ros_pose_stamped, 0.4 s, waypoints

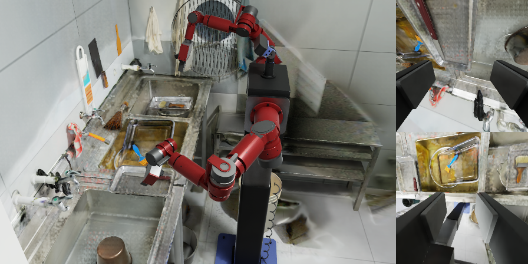R 457 -225 552, 22 17 -96, 1 -99 -17, 36. L 500 418 328, 47 -27 -84, 4 96 -29, 72. Camera 110 1553 1364, 12 -82 -56, -99 -14 0
right_pose: {position: {x: 0.4569, y: -0.2253, z: 0.5521}, orientation: {x: -0.990, y: 0.006, z: -0.109, w: 0.086}}
right_gripper: {position: 0.0362}
left_pose: {position: {x: 0.4997, y: 0.4176, z: 0.3281}, orientation: {x: -0.017, y: 0.958, z: -0.145, w: 0.245}}
left_gripper: {position: 0.0724}

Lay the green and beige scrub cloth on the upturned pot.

right_pose: {position: {x: 0.4570, y: -0.2252, z: 0.5519}, orientation: {x: -0.990, y: 0.007, z: -0.108, w: 0.086}}
right_gripper: {position: 0.0358}
left_pose: {position: {x: 0.4848, y: 0.3242, z: 0.2828}, orientation: {x: 0.191, y: 0.945, z: -0.128, w: 0.231}}
left_gripper: {position: 0.0721}
